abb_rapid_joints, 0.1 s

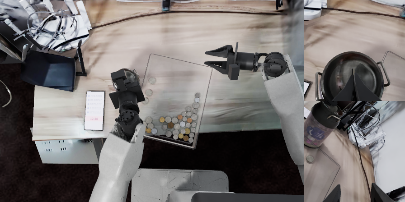R joints -13 -26 21 93 3 27 60, 561 -31 205, 14 97 -22, 75 4 66, 34. L joints -16 16 -8 -126 46 42 -48, 487 245 172, 78 16 -60, 28 -95 11, 1. Camera 211 143 1244, 19 1 -98, 3 -100 0
T_ROB_R: MoveAbsJ [-13.2,-25.6,21.3,92.5,3.1,26.7,60.2], vmax, fine, tool0;
T_ROB_R: g_MoveTo 34.1;
T_ROB_L: MoveAbsJ [-16.5,16.3,-8.1,-126.2,46.5,41.8,-47.8], vmax, fine, tool0;
T_ROB_L: g_MoveTo 1.4;

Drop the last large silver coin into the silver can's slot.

T_ROB_R: g_MoveTo 33.9;
T_ROB_L: MoveAbsJ [-16.8,15.4,-7.8,-125.8,44.7,42.2,-46.3], vmax, fine, tool0;
T_ROB_L: g_MoveTo 0.0;
